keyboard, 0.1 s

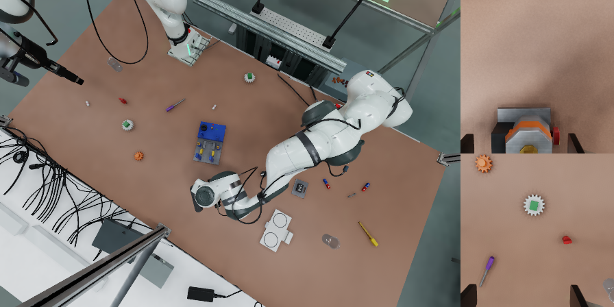R -599 572 405, 7 99 10, -88 1 48, 89. L -84 944 -31, 0 100 0, -29 0 96, 89. Camera 971, 0 98 19, 100 1 0

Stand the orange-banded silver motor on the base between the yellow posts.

-
